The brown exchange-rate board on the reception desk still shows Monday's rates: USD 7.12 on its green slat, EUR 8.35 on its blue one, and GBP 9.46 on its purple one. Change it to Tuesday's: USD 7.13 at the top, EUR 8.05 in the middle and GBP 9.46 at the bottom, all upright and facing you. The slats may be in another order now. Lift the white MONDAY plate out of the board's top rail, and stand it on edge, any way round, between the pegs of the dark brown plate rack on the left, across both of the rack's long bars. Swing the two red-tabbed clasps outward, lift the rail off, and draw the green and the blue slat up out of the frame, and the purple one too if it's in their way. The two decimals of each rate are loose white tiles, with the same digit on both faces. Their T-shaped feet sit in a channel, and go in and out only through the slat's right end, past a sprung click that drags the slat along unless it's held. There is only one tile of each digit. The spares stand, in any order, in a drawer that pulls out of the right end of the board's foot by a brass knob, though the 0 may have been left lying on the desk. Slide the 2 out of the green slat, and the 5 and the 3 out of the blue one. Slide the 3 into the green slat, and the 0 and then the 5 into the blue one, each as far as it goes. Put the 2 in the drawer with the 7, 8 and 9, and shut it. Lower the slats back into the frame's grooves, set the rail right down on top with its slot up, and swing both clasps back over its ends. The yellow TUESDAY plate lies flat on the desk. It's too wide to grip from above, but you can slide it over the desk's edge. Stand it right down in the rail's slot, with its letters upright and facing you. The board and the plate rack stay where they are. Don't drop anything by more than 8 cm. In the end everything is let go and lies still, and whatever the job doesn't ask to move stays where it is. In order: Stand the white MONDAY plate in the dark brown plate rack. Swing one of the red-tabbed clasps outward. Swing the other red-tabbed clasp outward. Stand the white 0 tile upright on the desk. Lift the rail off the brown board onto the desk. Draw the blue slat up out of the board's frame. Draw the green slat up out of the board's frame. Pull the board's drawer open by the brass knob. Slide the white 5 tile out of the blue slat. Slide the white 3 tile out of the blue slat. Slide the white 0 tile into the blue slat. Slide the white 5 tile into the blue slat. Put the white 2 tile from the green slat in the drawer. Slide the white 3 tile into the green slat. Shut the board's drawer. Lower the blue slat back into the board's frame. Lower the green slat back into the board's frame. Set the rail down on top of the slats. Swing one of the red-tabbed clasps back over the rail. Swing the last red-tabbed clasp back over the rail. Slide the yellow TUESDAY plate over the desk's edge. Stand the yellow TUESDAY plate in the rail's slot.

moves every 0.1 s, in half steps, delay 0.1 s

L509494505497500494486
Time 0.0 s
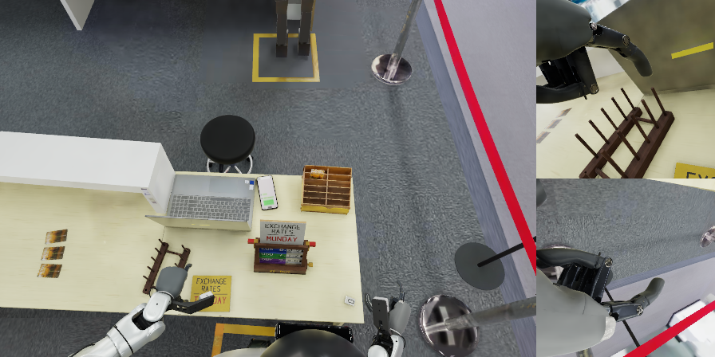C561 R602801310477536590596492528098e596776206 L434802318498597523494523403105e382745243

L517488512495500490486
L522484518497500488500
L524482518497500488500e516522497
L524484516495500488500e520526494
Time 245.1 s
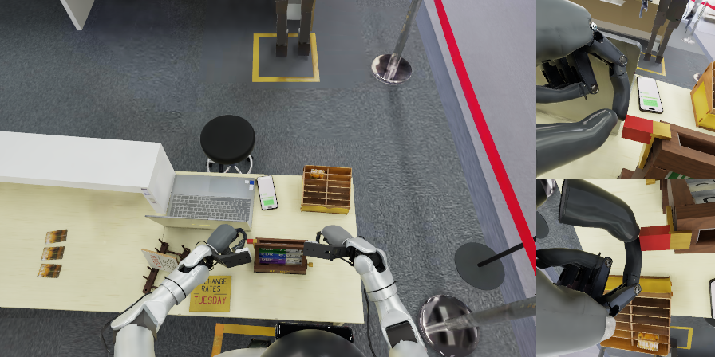C561 R546793348451587495506509599000e599769269 L485791351567573512487528405000e413758277

R496494502
R496494502
R496494502
R496494502
R496494502
R496494502 L504500500
R496494502 L504500500
R496494502 L506498499
R496494502 L506498499
R496494502 L506498499
R496494502 L506498499
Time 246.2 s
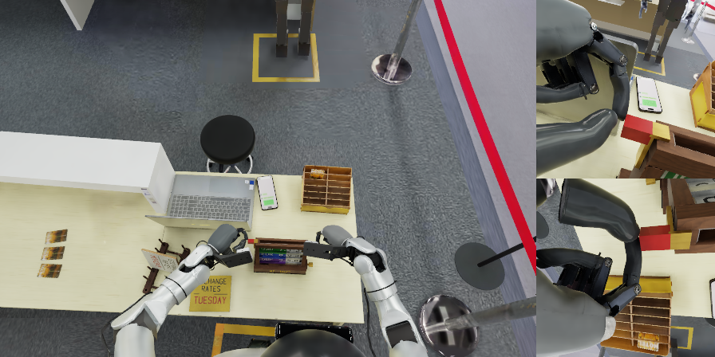C561 R546793348451587495506509599000e599769269 L485791351567573512487528405000e413758277

R496494502 L500500500
R496496502
R496496502
R496496502
R508492501 L490500499498500500500
R520490498 L478500500498498502500
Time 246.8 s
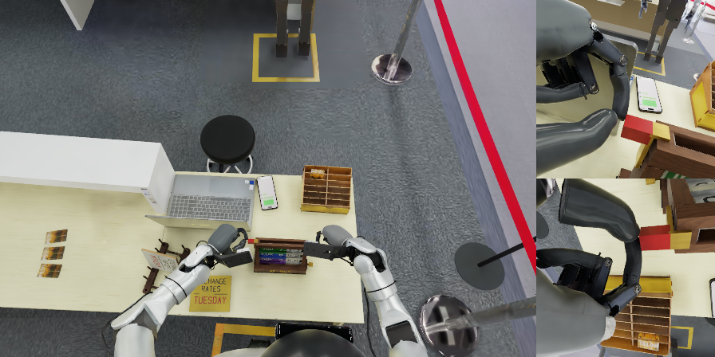C561 R546793348451587495506509599000e599769269 L485791351567573512487528405000e413758277

R530492497 L470502501498498502500
R524502498 L476504502
R517500488500500500514 L484508499494498505514
R514496479500500504511 L484514495493496507508
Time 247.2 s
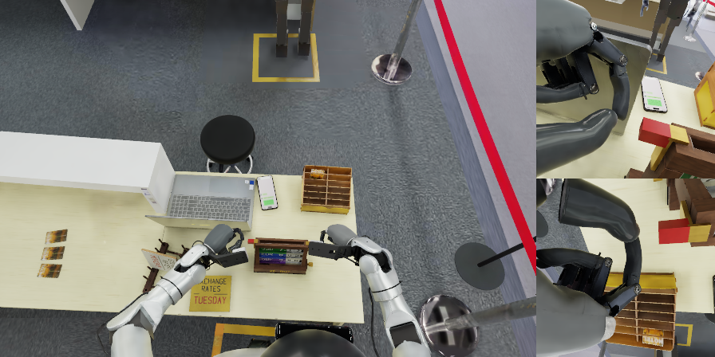C561 R550790347449586496505507600001e602769268 L482791350566574511486526404001e411757276

R518498474500502504506 L481516494493496507500
R518498474500502502500 L483520491491496507500
R518498474502500502500 L483518491491496507500
R518496474502500502500 L483518491492496505500
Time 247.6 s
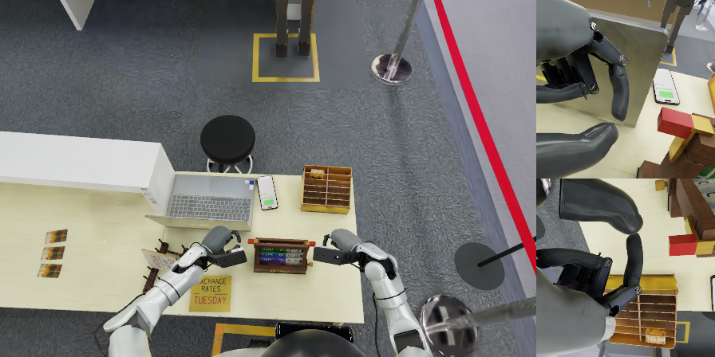C561 R552789343447585497505507600007e604771264 L479794349563577508488521403006e409757276

R514500481 L486514495494498505500
R514500481500502502514 L488514495494498505506
R514498475500502504514 L488516495492496505506
R516498472500500504508 L485516493493496507500
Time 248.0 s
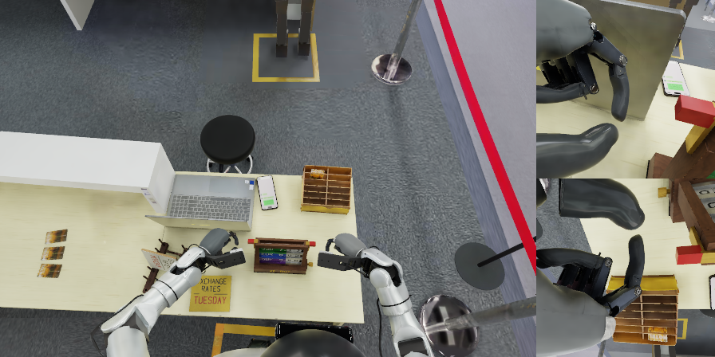C561 R554787338444583499505505600016e607773259 L477797348560580505488515402007e407756275

R516496472502500502500 L485518491493498507500
R516496474502502502500 L485518491493498507500
R516498472500502504500 L485518493493496507500
R516498472 L485516493492496505500
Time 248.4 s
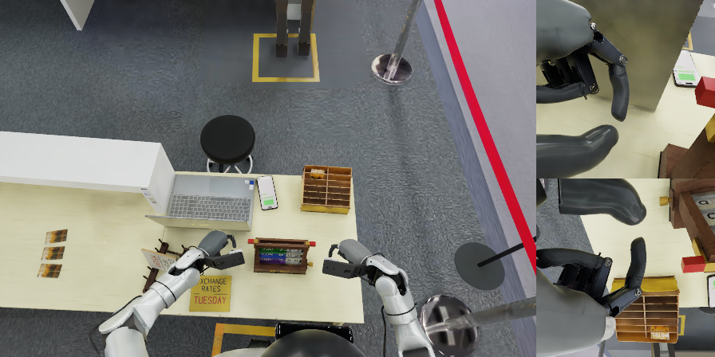C561 R556785333442581501505503600019e609774253 L474800347556583502489509401008e406756274

R512500481500500502500 L487512493494498505500
R512498481502500502514 L487514493494498505507
R514496477502500502514 L485516493492498505507
R514496473500500502508 L485518493491496507500
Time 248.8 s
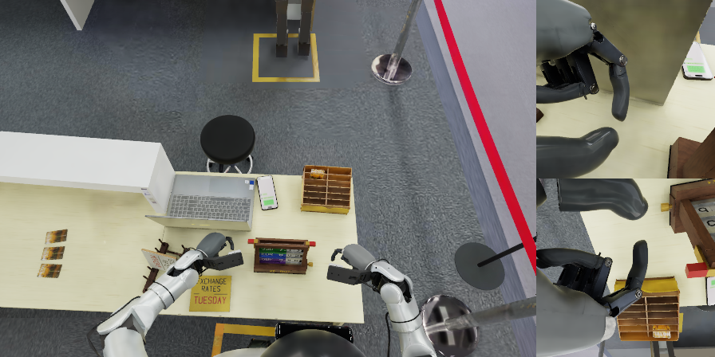C561 R558784328440580502505502600028e612774249 L472803345554584499490505401011e405756274

R514496473500502504500 L483518493493496507500
R516498472 L485516493493498507500
R516498472502500502500 L485518493493496507500
R514496473502500504500 L485516493493496507500
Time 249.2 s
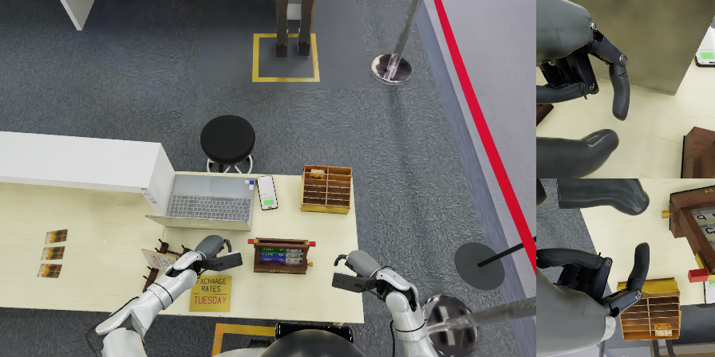C561 R560782324437578503505501600031e613775244 L470806344550586495491499400013e405755273

R510500481 L487512493494498505500
R507504491 L485514493492498505508
R504502498 L483520491491496507508
R504502498 L479524492491496509505
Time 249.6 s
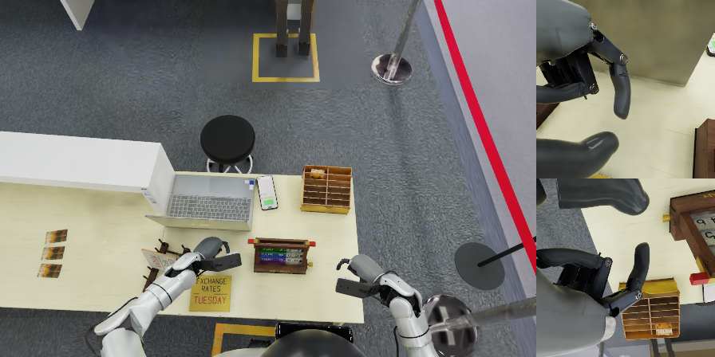C561 R562781320436577504505500600031e615775239 L468809342546588491493493400017e404755273

R504502500 L479524490489496509500
R504504500 L479524490489494509500
L485516493493496507500
L485518493493498507508
